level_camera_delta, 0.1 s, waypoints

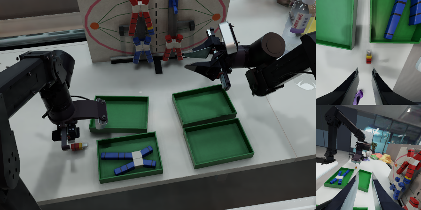R 72 520 535, -97 -11 -20, -17 -21 96, 28. L -222 659 412, -1 100 0, 18 0 -98, 31. Camera 715, 0 79 61, 100 0 0

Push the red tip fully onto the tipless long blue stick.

R501499500499500500501 L502500496497501499499
